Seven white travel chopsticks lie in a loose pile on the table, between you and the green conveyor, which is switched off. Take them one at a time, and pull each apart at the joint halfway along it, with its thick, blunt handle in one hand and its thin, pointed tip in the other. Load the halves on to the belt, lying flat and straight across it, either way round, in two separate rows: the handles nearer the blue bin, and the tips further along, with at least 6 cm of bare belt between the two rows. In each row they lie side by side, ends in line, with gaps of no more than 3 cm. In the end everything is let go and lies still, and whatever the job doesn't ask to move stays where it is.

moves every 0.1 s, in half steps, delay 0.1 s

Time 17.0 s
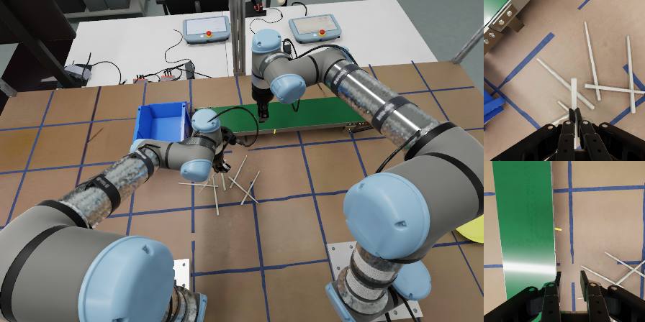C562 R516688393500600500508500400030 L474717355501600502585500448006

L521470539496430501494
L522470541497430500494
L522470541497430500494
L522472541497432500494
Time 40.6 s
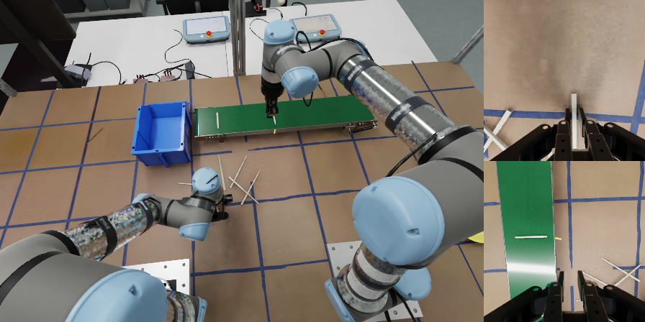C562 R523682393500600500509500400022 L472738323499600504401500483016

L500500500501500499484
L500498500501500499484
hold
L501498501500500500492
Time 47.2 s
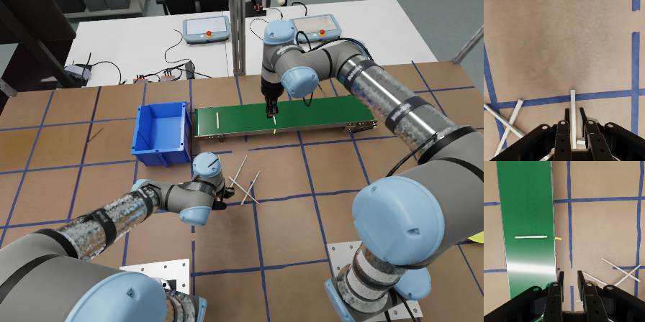C562 R523682393500600500509500400022 L474732329500600499400500498017

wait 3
L500504500
L500508500
L500512500
L500514500
L500516500
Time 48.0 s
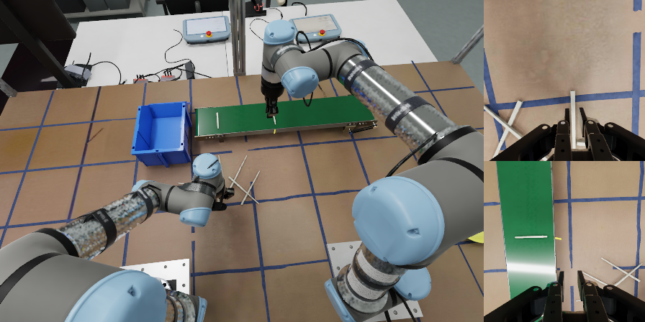C562 R523682393500600500509500400022 L474733328500600500400500498017

L500514500
L500514500
L500512500
L500512500
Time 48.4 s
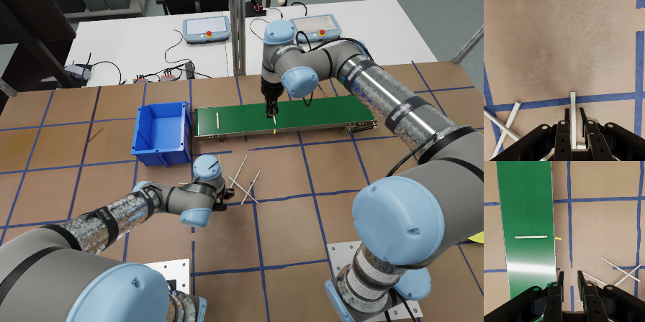C562 R523682393500600500509500400022 L474735328500600500400500498017

L500510500
L500510500
L500510500
L500510500
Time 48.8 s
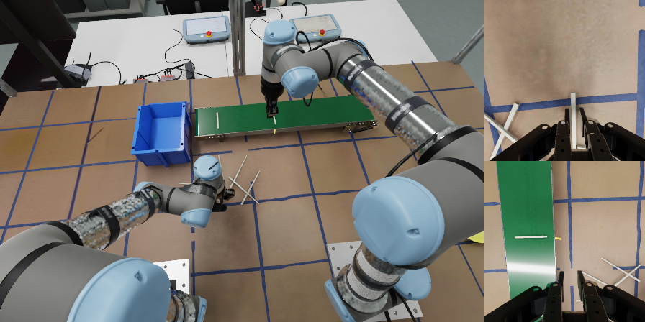C562 R523682393500600500509500400022 L474736328500600500400500498017

L500510500
L500508500
L500508500
L500508500
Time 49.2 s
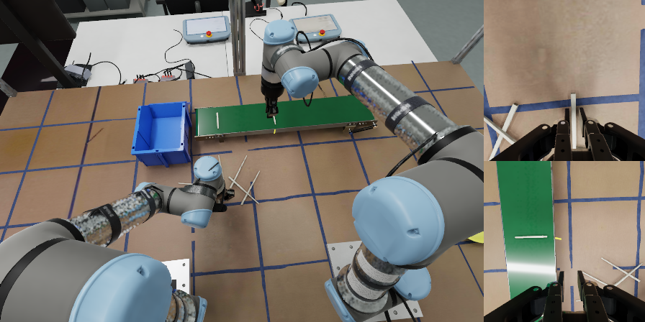C562 R523682393500600500509500400022 L474737328500600500400500498017

L500510500
L501508499
L501506499
L501504499
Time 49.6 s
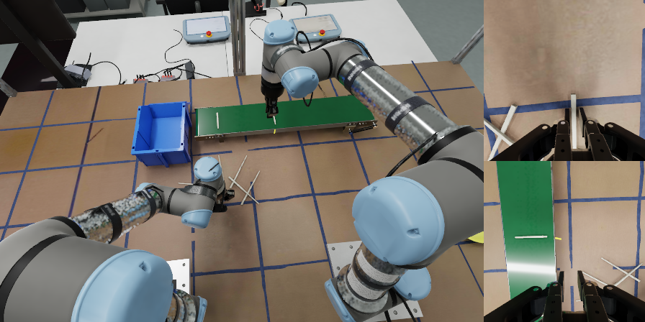C562 R523682393500600500509500400022 L474738328500600500400500498017

hold
hold
hold
L500500500499500501483
L501500501499500501483
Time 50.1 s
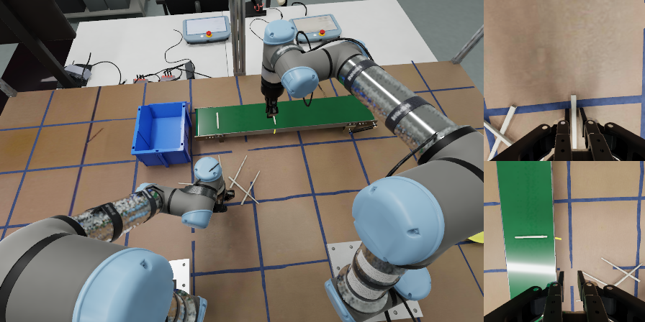C562 R523682393500600500509500400022 L474738328500600500400500498017

L501500501500500500483
hold
L501498501500500500492
L500498500500498500494
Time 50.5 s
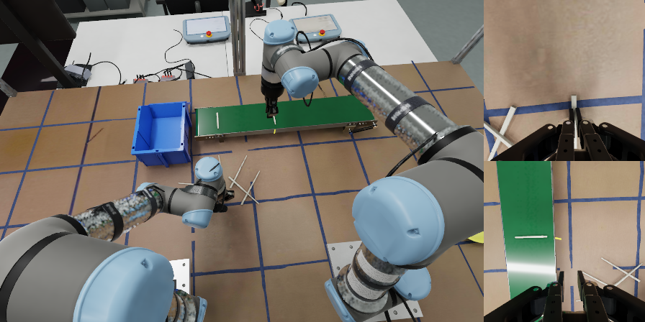C562 R523682393500600500509500400022 L474739328500600499400500498006

L500476503500500500494
L500456503500502500494
L503446514500508500494
L508442524500516500494
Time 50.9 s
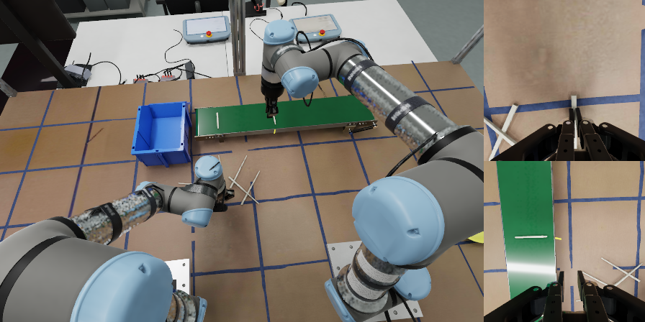C562 R523682393500600500509500400022 L474736329500600499400500498006

L518438545500532500494
L525434566500546500494
L533430581501558499494
L536426590501564499494
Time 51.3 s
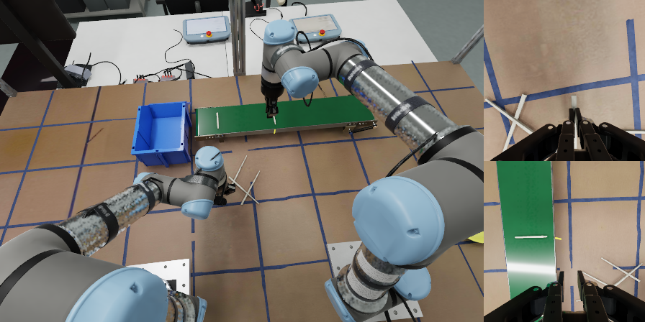C562 R523682393500600500509500400022 L476728335500600499401500512006

L537426594501568499494
L537424597500570500494
L539424598500570500494
L539424598500570500494
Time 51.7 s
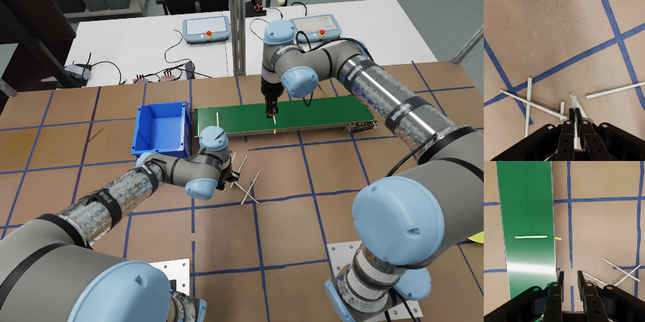C562 R523682393500600500509500400022 L481719346500600500408500539006

L540424600500570500494
L540424600500570500494
L539424601500572500494
L537424600500572500494
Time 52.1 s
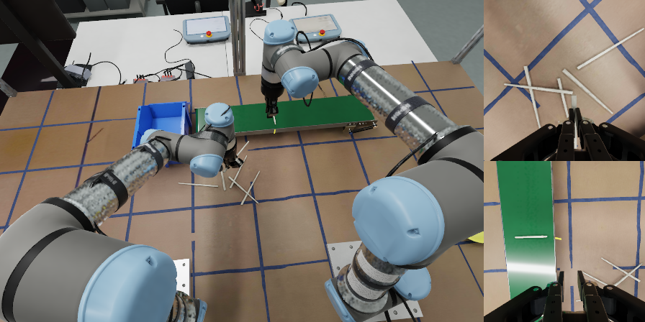C562 R523682393500600500509500400022 L486710358500600500423500564006

L537424600500572500494
L539426598500570500494
L539426598500570500494
L539426598500570500494
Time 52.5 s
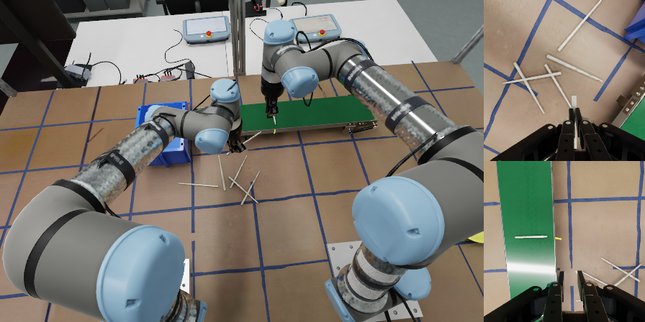C562 R523682393500600500509500400022 L490701370500600500445500584006

L539426598500570500494
L537426600500572500494
L536430593500566500494
L533434584500560500494
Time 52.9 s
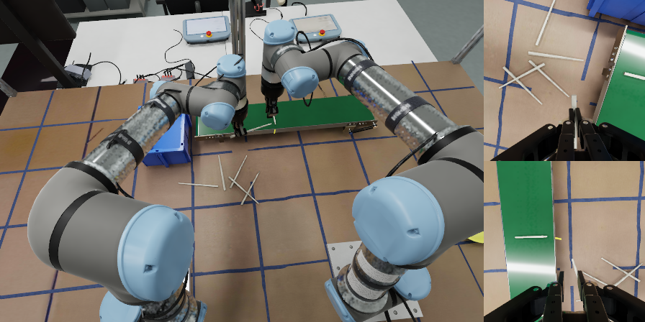C562 R523682393500600500509500400022 L495692382500600500472500596006

L524436562500544500494
L518436542500532500494
L510448524500518500494
L504460513500510500494
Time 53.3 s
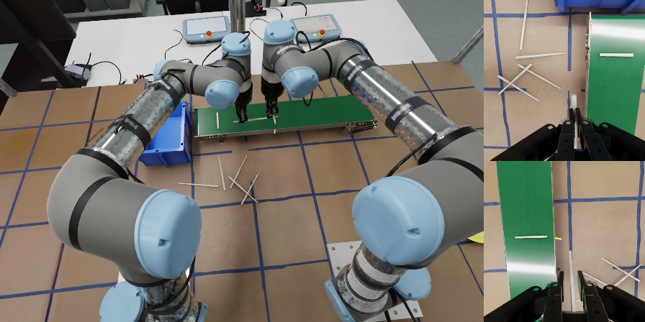C562 R523682393500600500509500400022 L498684390500600500489500599006

L503474506
L500486503
L501494501
hold
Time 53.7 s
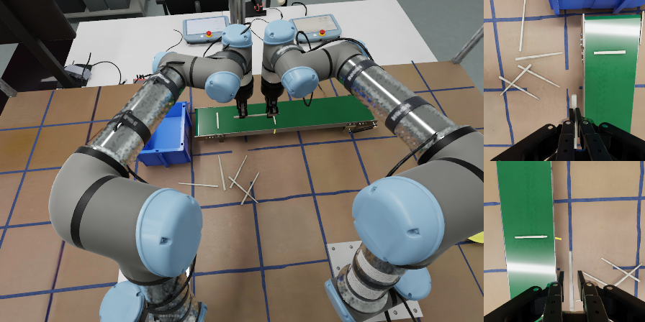C562 R523682393500600500509500400022 L498681390500600500491500600006

hold
hold
hold
R500500500500500500478
R500500500500500500478
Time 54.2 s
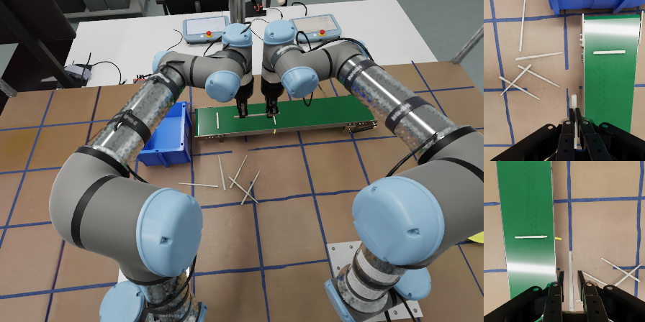C562 R523682393500600500509500400022 L498681390500600500491500600006

R500500500500500500478
hold
R500500500500500500490
hold
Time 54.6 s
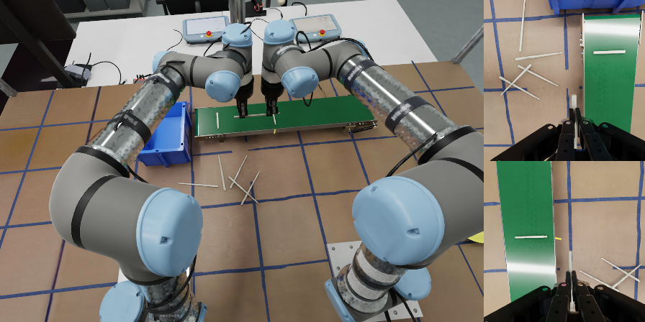C562 R523682393500600500509500400004 L498681390500600500491500600006

R501500501 L497500500
R503500500 L494500500
R506500500 L493500499
R507500501 L490500499
R508498500 L490500499
R508498500 L489498500
R508498500 L489496500
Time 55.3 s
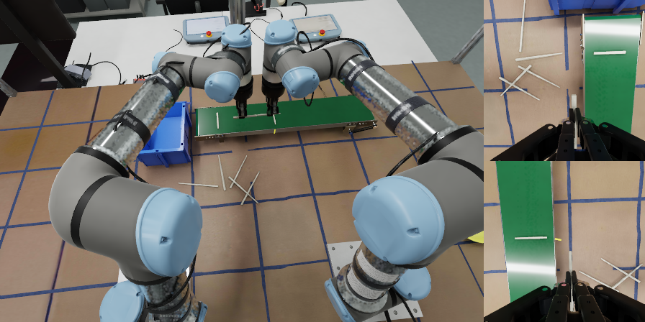C562 R524682394500600499509499400004 L497681390500600500492500600006

R508498500 L489496500
R508498500 L489496500
R508498500 L489496500
R508498500 L489496500
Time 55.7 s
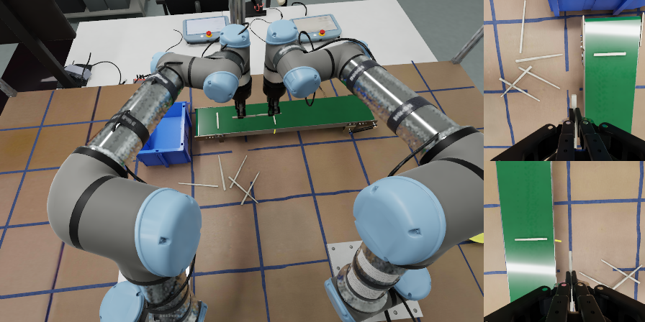C562 R525682394500600499509499400004 L496681390500600500492500600006

R506498500 L492496500
R504498501 L494496500
L494496500
L497496500
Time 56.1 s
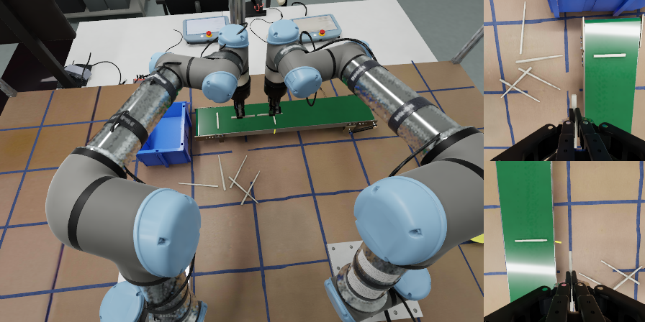C562 R526682394500600500509500400004 L495681390500600500491500600006

L497496500
hold
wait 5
R503508506500488500496 L496510507500512500494
R506516514500478500496 L492518514500522500494
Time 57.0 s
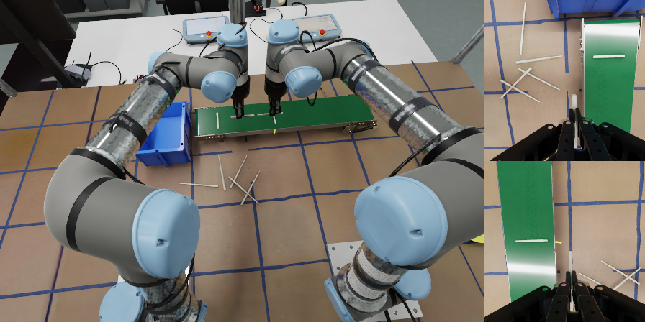C562 R526682394500600500509500400004 L495680390500600500492500600006

R509524522500466500496 L488526521500534500494
R510532527500460500496 L484534526497540500494
R513536529500456500496 L484538529497544500494
R513538532500454500496 L482538530499546499494
